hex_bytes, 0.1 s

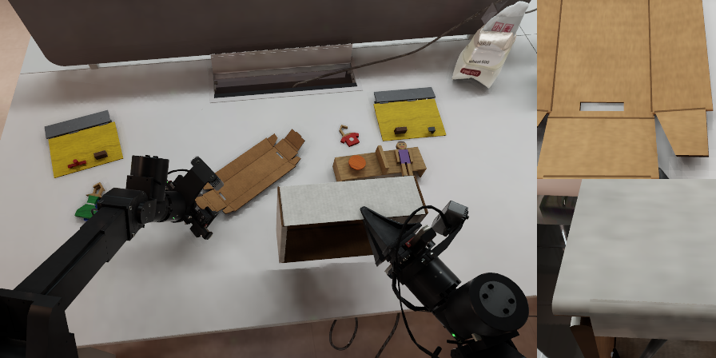R 142 512 234, -58 0 81, 0 100 0, 3. L -135 744 363, 48 78 41, 64 0 -77, 52. Camera 756, 0 87 50, 100 0 0

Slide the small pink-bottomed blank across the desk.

800800800800800800FFF7AE8777B67A1804874E03
